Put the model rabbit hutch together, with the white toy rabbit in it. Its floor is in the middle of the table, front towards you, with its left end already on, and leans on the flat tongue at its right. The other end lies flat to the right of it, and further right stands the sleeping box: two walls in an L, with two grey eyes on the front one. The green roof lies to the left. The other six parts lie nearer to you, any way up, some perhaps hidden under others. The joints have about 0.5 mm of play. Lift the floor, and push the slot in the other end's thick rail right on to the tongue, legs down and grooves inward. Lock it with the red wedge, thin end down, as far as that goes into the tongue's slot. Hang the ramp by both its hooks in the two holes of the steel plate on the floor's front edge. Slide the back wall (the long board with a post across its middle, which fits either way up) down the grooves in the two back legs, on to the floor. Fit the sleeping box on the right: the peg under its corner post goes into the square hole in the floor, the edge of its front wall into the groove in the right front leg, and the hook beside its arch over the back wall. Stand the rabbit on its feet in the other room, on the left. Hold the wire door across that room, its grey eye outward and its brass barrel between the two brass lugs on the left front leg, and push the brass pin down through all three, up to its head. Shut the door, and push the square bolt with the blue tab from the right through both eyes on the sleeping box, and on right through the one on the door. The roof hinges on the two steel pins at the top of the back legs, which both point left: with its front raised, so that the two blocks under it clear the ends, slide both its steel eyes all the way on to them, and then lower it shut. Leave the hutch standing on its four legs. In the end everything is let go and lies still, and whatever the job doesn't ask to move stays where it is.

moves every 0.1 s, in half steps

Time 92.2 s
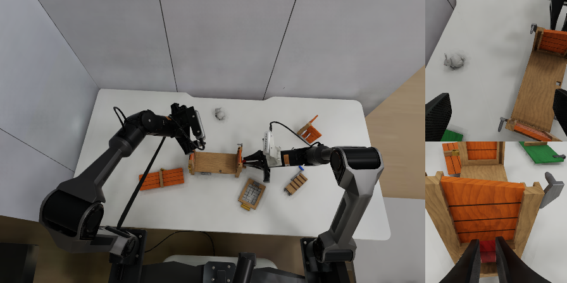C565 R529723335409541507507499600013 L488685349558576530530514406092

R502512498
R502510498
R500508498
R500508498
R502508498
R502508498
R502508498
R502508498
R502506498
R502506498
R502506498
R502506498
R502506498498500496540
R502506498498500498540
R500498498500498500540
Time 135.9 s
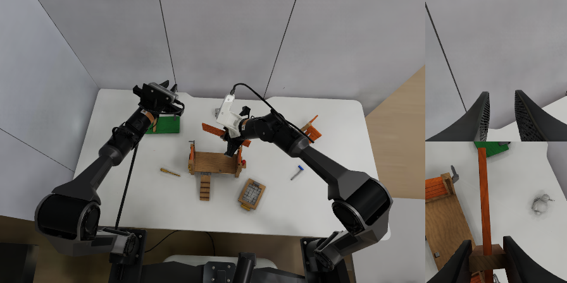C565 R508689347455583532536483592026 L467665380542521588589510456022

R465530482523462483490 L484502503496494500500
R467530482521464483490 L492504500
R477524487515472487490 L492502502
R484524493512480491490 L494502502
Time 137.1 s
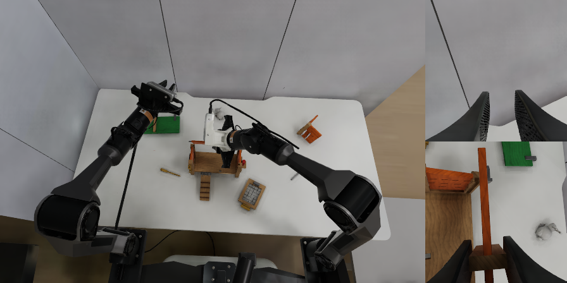C565 R501697342456584532506467594026 L466665380540522589590509457022

R498508498
R498508500
R498508500
R498506500
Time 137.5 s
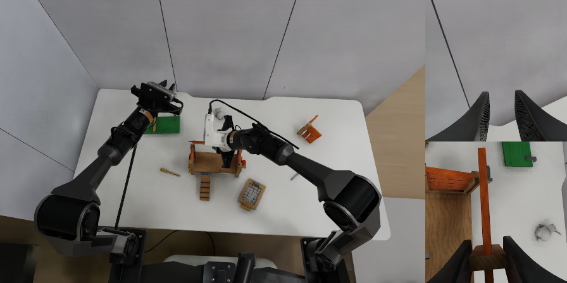C565 R501697342456584532506467594026 L466665380540522589590509457022

R498506498
R498504498
hold
hold
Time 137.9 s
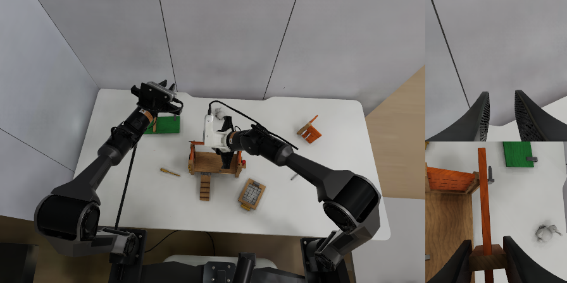C565 R501698342455584532505467594026 L466665380540522589590509457022

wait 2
R500502498
R498502498
R498506498
R498508500
R500510500
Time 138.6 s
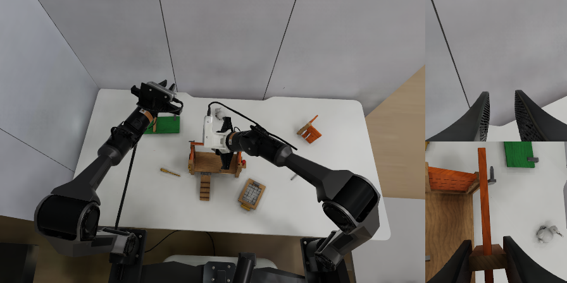C565 R501699342456584532505466594026 L466665380540522589590509457022

R502510502
R502510502
R502508502
R502508502
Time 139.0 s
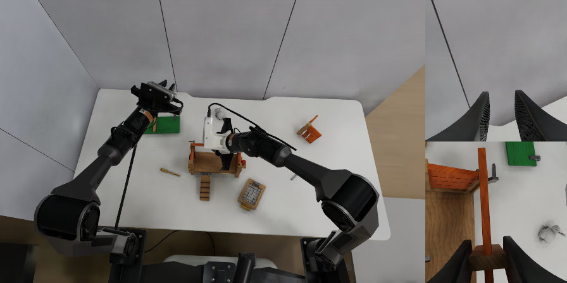C565 R501701342456584532505466594026 L466665380540522589590509457022

R502506502
R500504500
R498500496
R496500496
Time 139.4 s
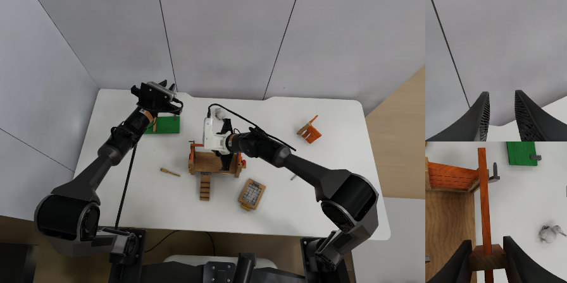C565 R501701342456584532505466594026 L466665380540522589590509457022

R496498496
R496498494
R496498494
R498500498496502500490
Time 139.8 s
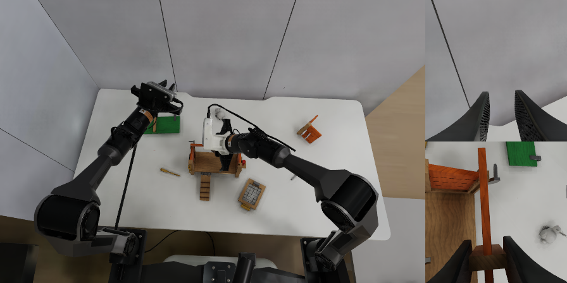C565 R500701341456583533505466594026 L466665380540522589590509457022

R500502502494502502490
R500502502492500502490
R500502504490500502490
R500500502490500502490
